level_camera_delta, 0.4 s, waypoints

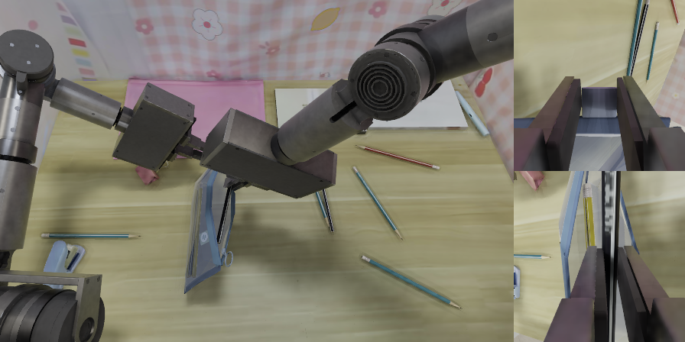R -28 434 224, -44 88 16, 88 46 -10, 6. L -79 501 319, 81 58 -4, 58 -80 17, 16. Camera 586, 2 87 49, 100 -2 0

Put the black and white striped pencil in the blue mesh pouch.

R490511481500500500494 L500500500500500500484
